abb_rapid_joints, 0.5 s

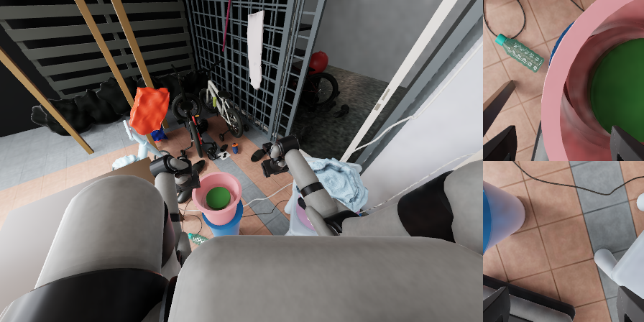R joints -7 0 -18 -97 -7 84 -11, 548 -77 767, 30 11 -95, 35 -94 0, 60. L joints 9 8 17 -116 34 89 19, 467 278 762, 32 -3 -95, 23 -97 10, 52. Torso joints 626. Base. Camera 62 59 1355, 69 0 -73, 1 -100 0
T_ROB_R: MoveAbsJ [-7.2,0.2,-17.6,-97.5,-6.5,84.3,-11.3], vmax, fine, tool0;
T_ROB_R: g_MoveTo 60.0;
T_ROB_L: MoveAbsJ [9.3,7.9,17.3,-116.4,33.7,89.3,19.3], vmax, fine, tool0;
T_ROB_L: g_MoveTo 52.4;
Set_torso [625.7];
Set_base [0.0,0.0,0.0];

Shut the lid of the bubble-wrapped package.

T_ROB_R: MoveAbsJ [-12.9,18.6,-15.8,-96.8,-3.4,75.3,-23.4], vmax, fine, tool0;
T_ROB_R: g_MoveTo 67.5;
T_ROB_L: MoveAbsJ [9.3,7.8,17.3,-116.4,33.6,89.4,19.5], vmax, fine, tool0;
T_ROB_L: g_MoveTo 53.4;
